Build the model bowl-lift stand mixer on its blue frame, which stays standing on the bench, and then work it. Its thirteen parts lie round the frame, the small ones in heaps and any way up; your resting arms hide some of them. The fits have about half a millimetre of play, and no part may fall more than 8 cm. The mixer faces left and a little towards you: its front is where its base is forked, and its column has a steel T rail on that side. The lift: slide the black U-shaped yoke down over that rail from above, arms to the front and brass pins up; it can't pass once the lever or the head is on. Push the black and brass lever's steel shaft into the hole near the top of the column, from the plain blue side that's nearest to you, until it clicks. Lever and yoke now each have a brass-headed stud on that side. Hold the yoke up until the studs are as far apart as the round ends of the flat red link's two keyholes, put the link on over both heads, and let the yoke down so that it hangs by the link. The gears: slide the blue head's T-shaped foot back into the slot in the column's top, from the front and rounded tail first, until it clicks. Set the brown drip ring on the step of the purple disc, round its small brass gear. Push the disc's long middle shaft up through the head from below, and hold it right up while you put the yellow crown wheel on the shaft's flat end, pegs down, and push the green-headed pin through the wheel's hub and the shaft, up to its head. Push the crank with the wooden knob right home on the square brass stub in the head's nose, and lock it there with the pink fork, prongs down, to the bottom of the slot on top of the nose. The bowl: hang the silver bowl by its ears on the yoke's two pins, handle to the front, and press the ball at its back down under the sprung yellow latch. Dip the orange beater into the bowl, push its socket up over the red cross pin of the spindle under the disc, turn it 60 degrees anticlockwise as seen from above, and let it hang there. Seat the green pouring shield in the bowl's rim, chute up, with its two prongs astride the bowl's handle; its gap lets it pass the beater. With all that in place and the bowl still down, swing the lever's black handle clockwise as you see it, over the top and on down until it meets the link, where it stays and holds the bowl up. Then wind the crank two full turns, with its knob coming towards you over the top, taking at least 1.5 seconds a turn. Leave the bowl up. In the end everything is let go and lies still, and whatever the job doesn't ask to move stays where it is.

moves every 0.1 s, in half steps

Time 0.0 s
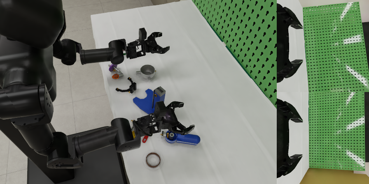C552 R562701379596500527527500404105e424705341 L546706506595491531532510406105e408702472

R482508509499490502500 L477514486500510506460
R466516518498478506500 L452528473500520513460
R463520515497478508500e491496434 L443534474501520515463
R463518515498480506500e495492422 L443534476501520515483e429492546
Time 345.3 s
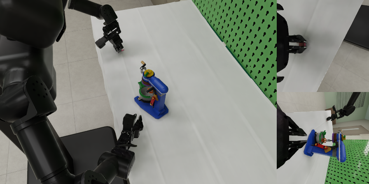C552 R502745402530532590595500468015e456674294 L468761544514598512435500576014e398655524

L498500495500500500492
L497500497500500500493
L498500499499500502492
L498488499
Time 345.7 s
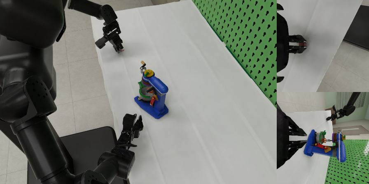C552 R502745402530532590595500468015e456674294 L467761543514598512435500576014e398655524

L500474500
L503454503
L503440503
L505460504
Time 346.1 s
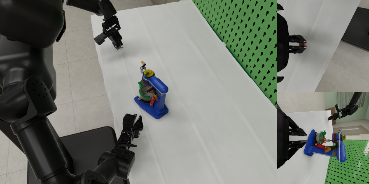C552 R502745402530532590595500468015e456674294 L467753543513598512435500576014e396651525

L505484504
hold
hold
L515476469487492500490
L527454440474482502490
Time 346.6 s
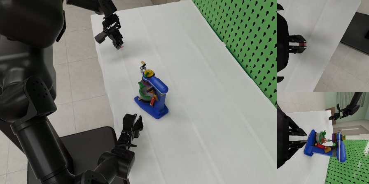C552 R502745402530532590595500468015e456674294 L468749538512599505431504572014e396651525

L539442431470478502490
L538442433470478502490
L538444433472478503490
L536444432472478503490
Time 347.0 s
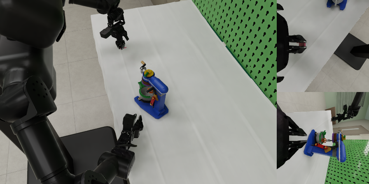C552 R502745402530532590595500468015e456674294 L475737523510598484419517557014e398650525

L536444426470480500490
L535446429470480502490
L532446431472478503490
L535446428472478503490
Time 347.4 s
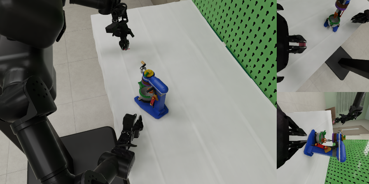C552 R502745402530532590595500468015e456674294 L482726508512593464411526537014e398650525

L532444426470480502490
L533444429470480502490
L531444428471480505490
L531446428471478505490
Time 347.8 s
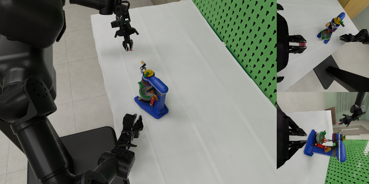C552 R502745402530532590595500468015e456674294 L489714493517583446406529515014e398650525

L534444427470478502490
L533444429470480502490
L531444428470480502490
L532444424470478502490
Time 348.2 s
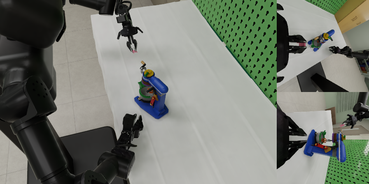C552 R502745402530532590595500468015e456674294 L497702478526569432404528492013e398650525

L530444424471480505490
L528446425471480505490e506516496
L532442424470480502490e506518496
L530446424468480502490
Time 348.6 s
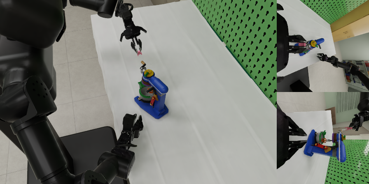C552 R502745402530532590595500468015e456674294 L504691463536553423407521471013e399652525

L525458433469480504490
L521468444471480505490
L511486468482488502490
L502506482482488502490
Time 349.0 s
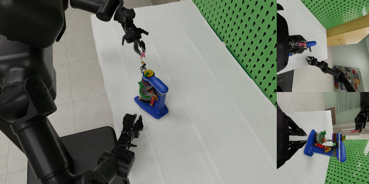C552 R502745402530532590595500468015e456674294 L508685454545539420411513456014e400654524

L506514487473480504490
L500532494471480505490
L496540499475482506490
L496536501485488506490
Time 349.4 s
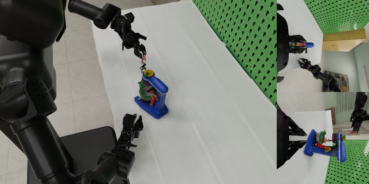C552 R502745402530532590595500468015e456674294 L508689452555526420417502444014e397657523

L496528499495496502490
L500522500
L500522500497498501490
L500518500
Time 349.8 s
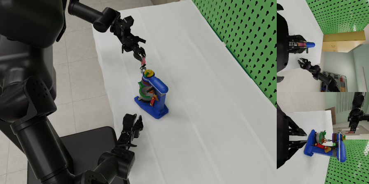C552 R502745402530532590595500468015e456674294 L508693452556524420418500443014e397659522

L499520502
L499518502
L500518500
L500512500
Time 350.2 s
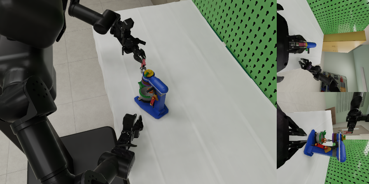C552 R502745402530532590595500468015e456674294 L508695452556524421418500442014e397661522

L498506499
hold
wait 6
L503504499499498502490
L504508495499496504490
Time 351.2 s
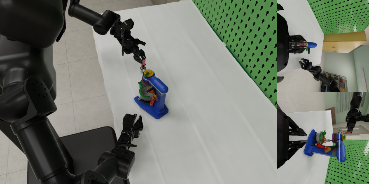C552 R502745402530532590595500468015e456674294 L508697452556524421419499442014e397661522

L502506494
L499500496
hold
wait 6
L501502498502502501490
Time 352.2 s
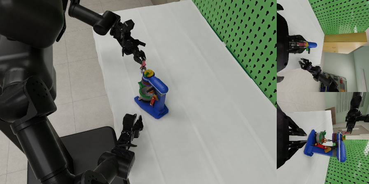C552 R502745402530532590595500468015e456674294 L508697452557525421419498441014e397661521

hold
L502506501
L500512500
L500516500
